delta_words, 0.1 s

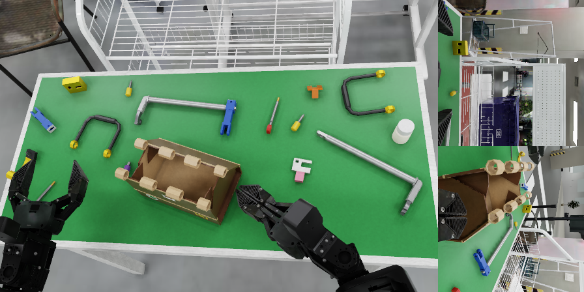R -78 762 248, -70 32 64, 67 -1 74, 0. L -464 727 346, 8 2 100, 100 0 -8, 94. Camera 915, -15 90 41, 99 16 0

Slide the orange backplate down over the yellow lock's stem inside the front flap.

R left 8 down 2 tipnear 1 ccw 2
